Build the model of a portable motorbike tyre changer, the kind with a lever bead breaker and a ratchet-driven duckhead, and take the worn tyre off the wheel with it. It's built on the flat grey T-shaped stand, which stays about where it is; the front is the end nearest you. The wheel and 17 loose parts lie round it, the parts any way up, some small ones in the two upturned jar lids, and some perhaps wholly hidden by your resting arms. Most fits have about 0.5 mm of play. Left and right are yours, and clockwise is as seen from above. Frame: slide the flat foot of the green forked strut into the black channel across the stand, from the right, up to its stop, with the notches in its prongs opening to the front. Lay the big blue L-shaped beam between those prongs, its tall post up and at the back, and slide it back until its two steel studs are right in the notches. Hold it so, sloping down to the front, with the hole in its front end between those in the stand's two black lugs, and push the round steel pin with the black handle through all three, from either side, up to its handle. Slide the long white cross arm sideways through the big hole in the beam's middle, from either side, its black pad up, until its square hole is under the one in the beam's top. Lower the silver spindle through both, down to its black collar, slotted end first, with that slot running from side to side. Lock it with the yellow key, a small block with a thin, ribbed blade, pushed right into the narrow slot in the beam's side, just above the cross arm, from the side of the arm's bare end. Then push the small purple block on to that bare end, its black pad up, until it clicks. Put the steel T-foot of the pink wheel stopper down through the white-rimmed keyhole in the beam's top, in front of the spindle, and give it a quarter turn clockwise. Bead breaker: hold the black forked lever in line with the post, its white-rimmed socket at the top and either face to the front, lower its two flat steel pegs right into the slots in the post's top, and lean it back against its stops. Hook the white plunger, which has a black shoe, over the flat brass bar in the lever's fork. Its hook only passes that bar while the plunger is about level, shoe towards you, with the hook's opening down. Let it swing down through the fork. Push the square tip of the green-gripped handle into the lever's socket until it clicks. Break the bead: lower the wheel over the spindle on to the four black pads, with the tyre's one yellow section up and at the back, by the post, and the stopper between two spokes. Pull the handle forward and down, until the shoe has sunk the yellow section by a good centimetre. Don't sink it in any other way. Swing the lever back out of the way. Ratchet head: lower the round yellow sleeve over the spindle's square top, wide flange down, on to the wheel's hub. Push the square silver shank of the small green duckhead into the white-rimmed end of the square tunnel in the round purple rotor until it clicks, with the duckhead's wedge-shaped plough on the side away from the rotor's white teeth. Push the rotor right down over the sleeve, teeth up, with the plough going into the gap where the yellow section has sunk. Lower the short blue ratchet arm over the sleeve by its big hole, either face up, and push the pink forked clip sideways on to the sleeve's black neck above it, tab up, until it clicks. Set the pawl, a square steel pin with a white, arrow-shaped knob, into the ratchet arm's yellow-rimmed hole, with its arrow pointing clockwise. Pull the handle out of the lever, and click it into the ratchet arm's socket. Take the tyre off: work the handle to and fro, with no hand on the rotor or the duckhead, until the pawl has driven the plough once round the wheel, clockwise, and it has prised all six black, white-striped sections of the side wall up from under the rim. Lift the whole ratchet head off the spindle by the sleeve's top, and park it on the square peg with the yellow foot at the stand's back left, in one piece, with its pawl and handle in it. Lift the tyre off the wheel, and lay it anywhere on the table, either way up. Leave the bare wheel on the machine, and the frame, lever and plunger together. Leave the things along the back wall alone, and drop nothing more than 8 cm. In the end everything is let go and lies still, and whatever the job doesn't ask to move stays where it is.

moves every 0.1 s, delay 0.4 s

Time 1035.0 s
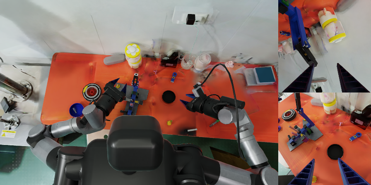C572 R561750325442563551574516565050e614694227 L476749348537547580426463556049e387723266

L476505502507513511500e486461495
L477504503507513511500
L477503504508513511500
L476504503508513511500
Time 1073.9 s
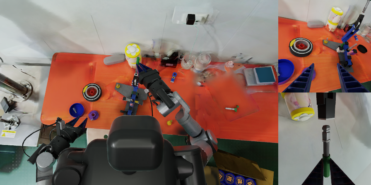C572 R498729366447528580416474453015e579740264 L423758299541536584589465471049e413713181

hold
hold
R500502499
R500503499
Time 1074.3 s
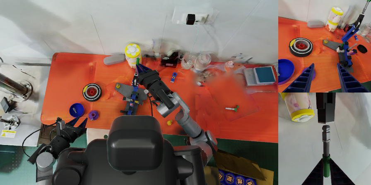C572 R498730365447528580416474453015e578741263 L423758299541536584589465471049e413713181

R499503499
R499502499
R499502499
R500502499
R499503498
R499504498
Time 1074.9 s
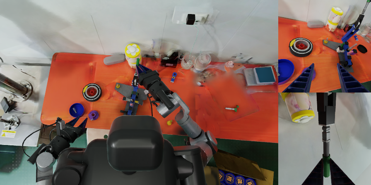C572 R498731365447528580416474453015e578741263 L423758299541536584589465471049e413713181

R499505498
R499504498
R499504498
R499504498
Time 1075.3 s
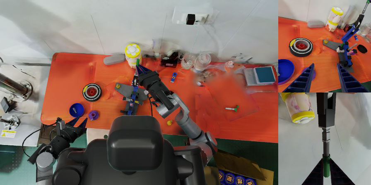C572 R498732365447528580416474453015e578741262 L423758299541536584589465471049e413713181

R499504498
R499504498
R499504498
R499505498
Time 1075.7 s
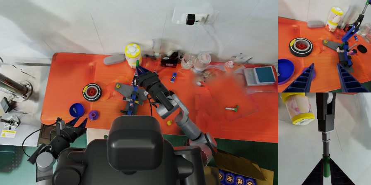C572 R498733364447528580416474453015e578742260 L423758299541536584589465471049e413713181

R499505498
R499506498
R499505498
R500505498
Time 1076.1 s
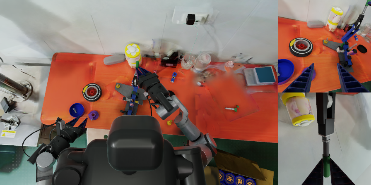C572 R497734363447528580416474453015e578742259 L423758299541536584589465471049e413713181

R500504498
R500502499
R499502500
R499502500
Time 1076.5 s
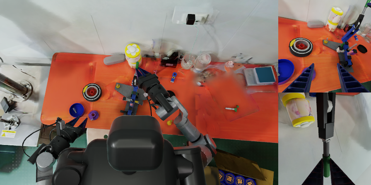C572 R497736363447528580416474453015e577743258 L423758299541536584589465471049e413713181

R500502499
R500502499
R500502500
R500500500
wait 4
R500500500500500500514
R500500500500500500513
R500500500500500500510
R501498501
R500498501
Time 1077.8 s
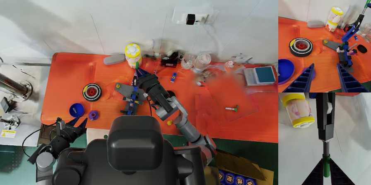C572 R497736363447528580416474453014e577743258 L423758299541536584589465471049e413713181

R500498501
hold
hold
hold
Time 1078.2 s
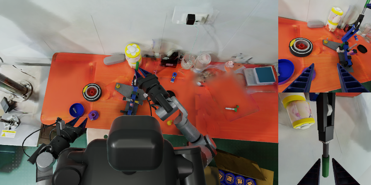C572 R497737362447529580416474453026e578743257 L423758299541536584589465471049e413713181

hold
R503497495501500500524
R506496490501500500524
R509497488500500500514
R508498490
R509493487500500499500
R511487482501499498500
R508474487503497494500
